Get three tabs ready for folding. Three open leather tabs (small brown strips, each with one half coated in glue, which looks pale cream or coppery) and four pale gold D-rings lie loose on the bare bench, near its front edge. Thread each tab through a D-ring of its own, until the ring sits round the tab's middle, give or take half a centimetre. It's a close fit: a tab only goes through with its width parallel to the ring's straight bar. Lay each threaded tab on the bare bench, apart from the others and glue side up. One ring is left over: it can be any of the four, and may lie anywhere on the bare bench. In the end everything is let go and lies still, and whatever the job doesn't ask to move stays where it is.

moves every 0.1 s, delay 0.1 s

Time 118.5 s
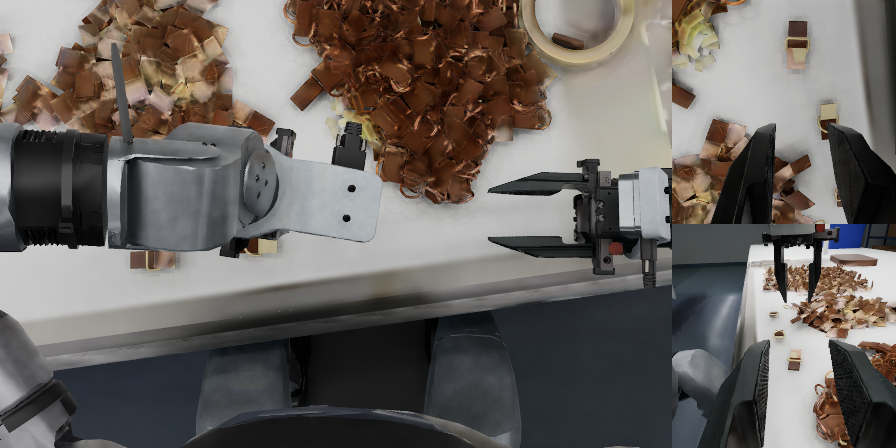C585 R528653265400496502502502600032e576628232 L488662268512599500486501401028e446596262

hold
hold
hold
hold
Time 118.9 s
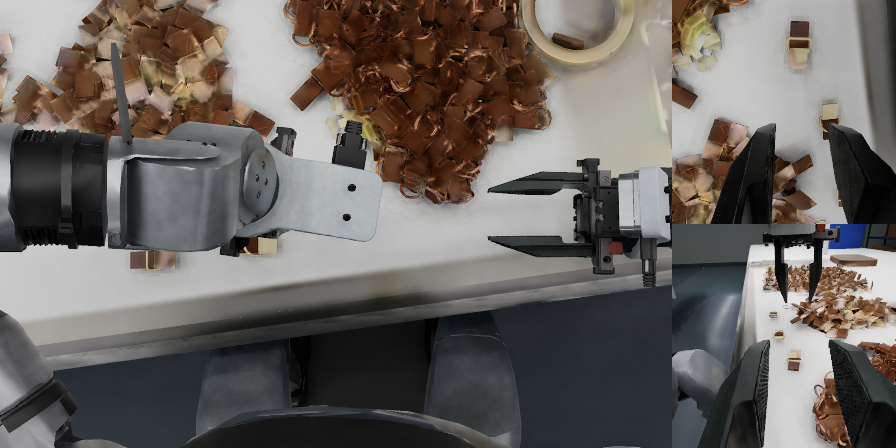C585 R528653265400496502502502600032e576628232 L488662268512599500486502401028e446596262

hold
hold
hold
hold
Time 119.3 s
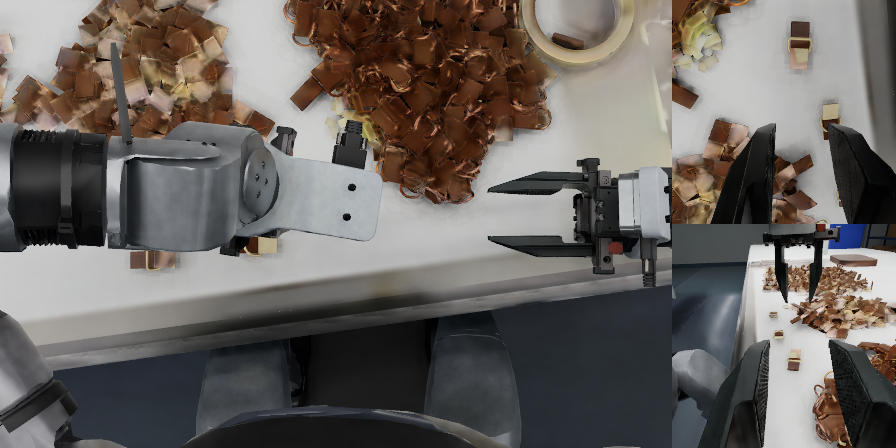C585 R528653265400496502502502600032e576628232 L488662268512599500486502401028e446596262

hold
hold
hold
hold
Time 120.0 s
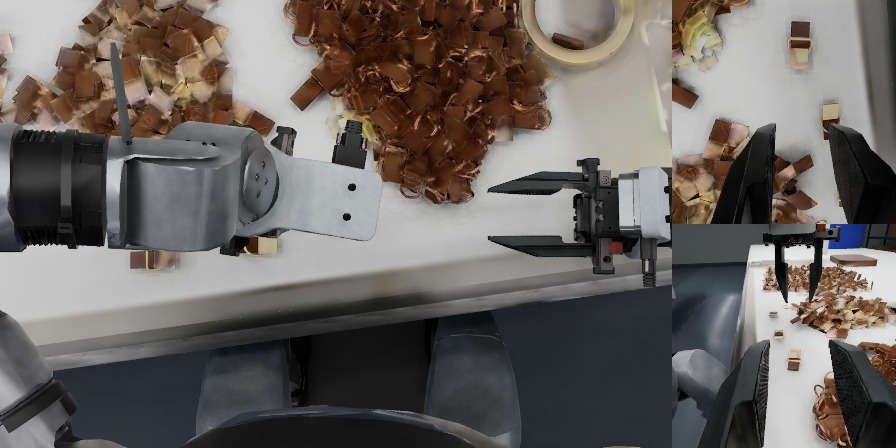C585 R528653265400496502502502600032e576628232 L488662269513599500486502401028e446596262

done
